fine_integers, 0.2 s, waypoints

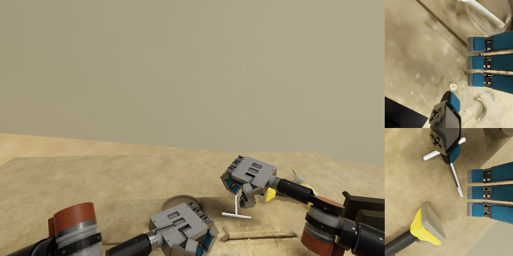R 677 -180 58, 24 -17 -96, -95 -23 -20, 29, tips -99 -65 136, -96 -107 133, -70 -123 129, -44 -137 125. L 455 -11 25, -2 7 -100, 94 -34 -4, 26, tips -100 68 134, -94 107 131, -66 120 127, -38 132 120. Base. Camera 113 0 547, 94 0 -35, 0 -100 0
67676,-17959,5804,-24043,19345,-4633,2869,-9858,-6534,13607,-9612,-10665,13289,-7024,-12260,12932,-4390,-13749,12509,45453,-1068,2466,-25155,-17688,-392,2643,-9963,6779,13407,-9395,10702,13057,-6641,12016,12736,-3844,13170,11954,0,0,0

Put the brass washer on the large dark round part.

67707,-17948,5745,-24139,19198,-4631,3099,-9848,-6568,13583,-9549,-10571,13231,-6963,-12160,12869,-4332,-13646,12441,45453,-1068,1466,-25155,-17680,-364,2220,-9931,6998,13261,-9014,10086,12628,-6287,11390,12273,-3523,12542,11400,3,-2,-14
